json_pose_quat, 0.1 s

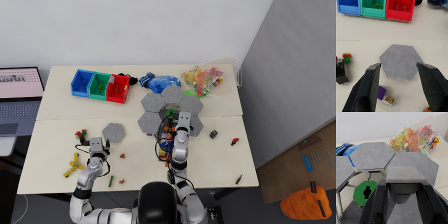R 434 -109 238, 94 -13 -32, -14 -99 -2, 28. L 338 268 157, 89 6 -45, 6 -100 -2, 41. Camera -16 -21 1102, 47 -2 -88, -1 -100 1
{"right": {"position": [0.434, -0.109, 0.238], "rotation": [0.034, 0.809, -0.064, 0.583], "gripper": 0.028}, "left": {"position": [0.338, 0.268, 0.157], "rotation": [0.026, -0.852, -0.019, -0.522], "gripper": 0.041}}

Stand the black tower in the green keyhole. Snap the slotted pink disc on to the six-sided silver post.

{"right": {"position": [0.454, -0.083, 0.234], "rotation": [0.024, 0.837, -0.050, 0.544], "gripper": 0.000}, "left": {"position": [0.346, 0.308, 0.135], "rotation": [0.038, -0.863, -0.082, -0.498]}}
